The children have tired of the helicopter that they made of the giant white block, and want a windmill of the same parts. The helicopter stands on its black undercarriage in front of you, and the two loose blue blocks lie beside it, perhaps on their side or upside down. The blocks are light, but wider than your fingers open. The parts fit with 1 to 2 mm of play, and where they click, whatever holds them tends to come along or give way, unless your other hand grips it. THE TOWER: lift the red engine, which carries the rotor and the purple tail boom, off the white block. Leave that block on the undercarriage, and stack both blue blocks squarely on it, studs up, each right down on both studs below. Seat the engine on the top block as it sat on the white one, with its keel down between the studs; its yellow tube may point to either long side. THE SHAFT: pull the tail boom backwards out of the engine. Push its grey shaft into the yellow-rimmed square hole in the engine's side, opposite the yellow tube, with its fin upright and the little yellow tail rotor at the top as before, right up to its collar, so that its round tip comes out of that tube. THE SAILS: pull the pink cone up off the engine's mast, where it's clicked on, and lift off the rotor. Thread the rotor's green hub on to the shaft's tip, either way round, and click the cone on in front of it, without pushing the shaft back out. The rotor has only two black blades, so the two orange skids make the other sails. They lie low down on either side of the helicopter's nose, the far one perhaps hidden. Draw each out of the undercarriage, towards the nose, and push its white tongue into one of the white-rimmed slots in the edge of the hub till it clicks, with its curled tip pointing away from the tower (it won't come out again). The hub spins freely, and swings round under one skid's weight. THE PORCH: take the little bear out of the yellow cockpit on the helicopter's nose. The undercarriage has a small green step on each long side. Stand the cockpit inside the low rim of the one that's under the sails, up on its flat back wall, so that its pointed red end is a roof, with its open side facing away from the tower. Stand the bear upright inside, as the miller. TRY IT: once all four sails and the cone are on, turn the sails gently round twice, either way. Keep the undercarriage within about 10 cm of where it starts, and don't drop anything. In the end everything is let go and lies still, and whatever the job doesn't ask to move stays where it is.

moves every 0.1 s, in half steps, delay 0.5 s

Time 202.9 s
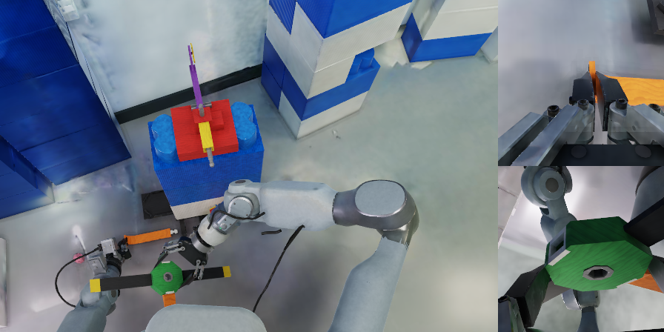C567 R457797294433551445574536443082e581712314 L405888345501568574596478518005e393782218

hold
hold
hold
L506464491502510498496
L510430482505520495496
L509402475507530495496
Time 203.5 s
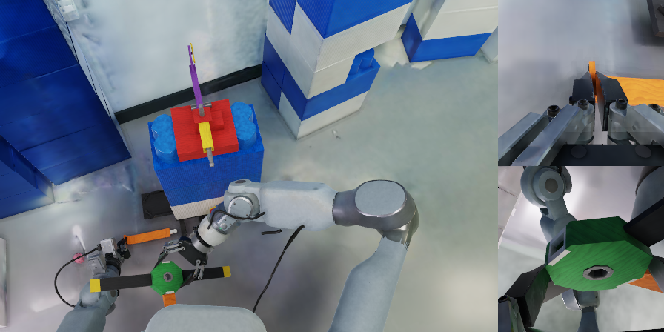C567 R457797294433551445574536443082e581712314 L405887345503567574596477517005e389778216

L517392471508534493496
L518386471507536497496
L518388473506538501496
L522390482505538503496
L519394486503538507496e446412505
L522400492500538510496e451418518
L520406502499538512496
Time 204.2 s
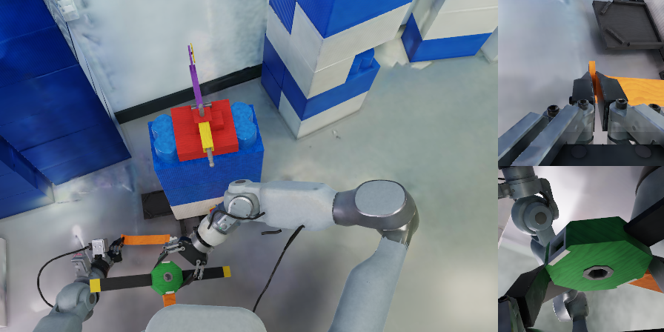C567 R457797294433551445574536443082e581712314 L408862339526562574596473489005e376762212

L525416509495538513496
L524424511493538513496
L527428518491538512496
L526436522491536514496
L533438528491536514496e478422600
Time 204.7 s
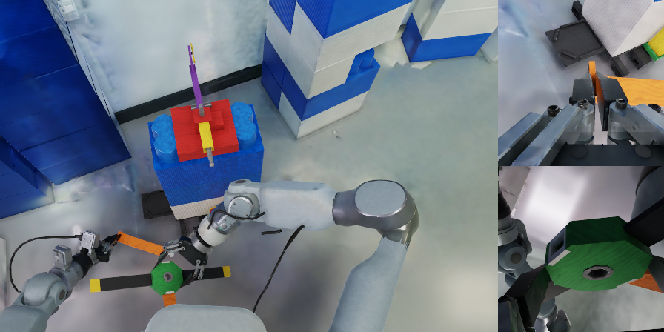C567 R457797294433551445574536443082e581712314 L413839337543564564589478461005e363742216

L537442526489534512496
L535446526489534514496
L526460520485536521496
L544460516486536519496
L548454525488534518496
